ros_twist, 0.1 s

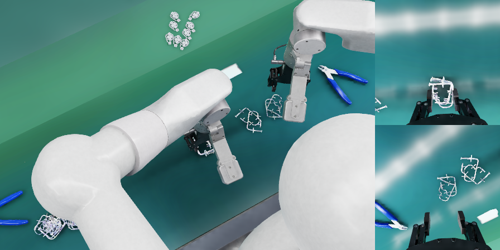R 378 -237 100, 0 0 -100, 54 84 0, 46. L 373 -13 26, 0 0 -100, 5 100 0, 33. Camera 19 227 1221, 32 -18 -93, -49 -87 0

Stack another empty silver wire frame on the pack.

right_twist: {linear: {x: 0.000, y: 0.000, z: 0.000}, angular: {x: 0.00, y: 0.00, z: 0.00}}
right_gripper: {position: 0.045}
left_twist: {linear: {x: 0.005, y: -0.002, z: -0.007}, angular: {x: 0.03, y: -0.01, z: -0.77}}
left_gripper: {position: 0.030}
